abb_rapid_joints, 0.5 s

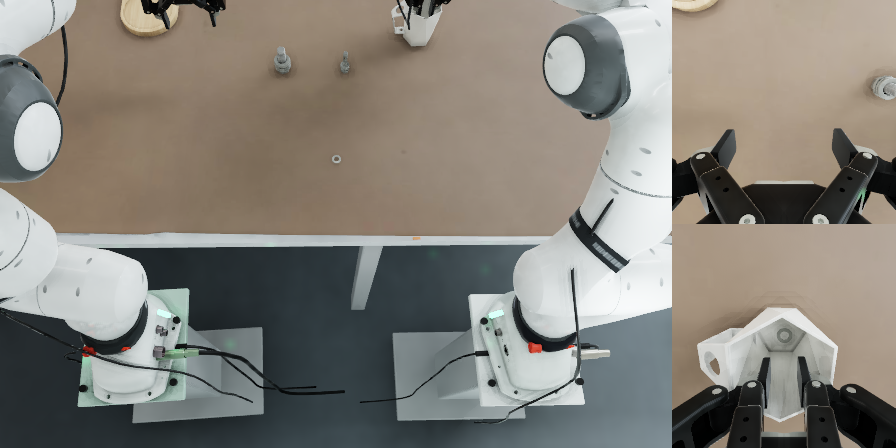R joints 2 28 17 -91 -10 117 19, 649 -209 85, -1 -1 -100, 7 -100 1, 25. L joints -13 -1 -5 -117 0 117 -19, 534 274 166, 0 0 -100, 7 -100 0, 87. Camera -219 6 985, 37 -2 -93, 0 -100 2
T_ROB_R: MoveAbsJ [2.1,28.1,17.1,-90.9,-10.1,116.6,18.5], vmax, fine, tool0;
T_ROB_R: g_MoveTo 25.2;
T_ROB_L: MoveAbsJ [-13.1,-0.9,-4.6,-116.7,0.4,116.5,-19.0], vmax, fine, tool0;
T_ROB_L: g_MoveTo 87.1;

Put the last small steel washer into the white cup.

T_ROB_R: MoveAbsJ [2.8,23.9,18.2,-89.7,-8.6,111.9,19.4], vmax, fine, tool0;
T_ROB_R: g_MoveTo 41.6;
T_ROB_L: MoveAbsJ [-13.1,-0.9,-4.6,-116.7,0.5,116.5,-19.0], vmax, fine, tool0;
T_ROB_L: g_MoveTo 87.6;
